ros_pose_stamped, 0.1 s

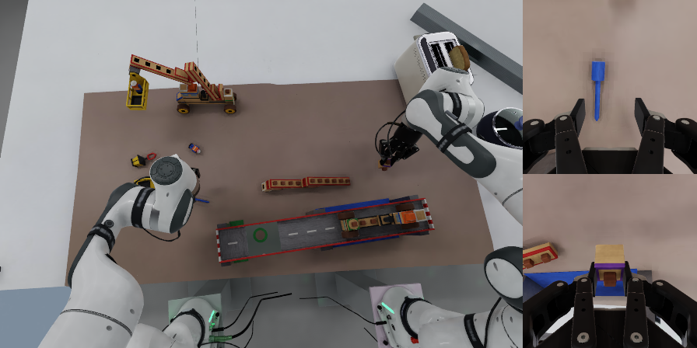R 545 -341 85, -49 17 -86, -15 -98 -10, 31. L 469 365 70, 1 8 -100, 98 -22 -1, 57. Camera 324 140 934, 23 -2 -97, -5 -100 1
right_pose: {position: {x: 0.5448, y: -0.3413, z: 0.0851}, orientation: {x: -0.962, y: 0.061, z: 0.258, w: 0.071}}
right_gripper: {position: 0.0314}
left_pose: {position: {x: 0.4690, y: 0.3654, z: 0.0701}, orientation: {x: -0.781, y: -0.624, z: -0.027, w: 0.026}}
left_gripper: {position: 0.0570}

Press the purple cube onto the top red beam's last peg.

right_pose: {position: {x: 0.5200, y: -0.2986, z: 0.1151}, orientation: {x: -0.960, y: 0.019, z: 0.255, w: 0.110}}
right_gripper: {position: 0.0000}
left_pose: {position: {x: 0.4693, y: 0.3469, z: 0.1062}, orientation: {x: -0.750, y: -0.651, z: -0.083, w: 0.083}}
left_gripper: {position: 0.0573}
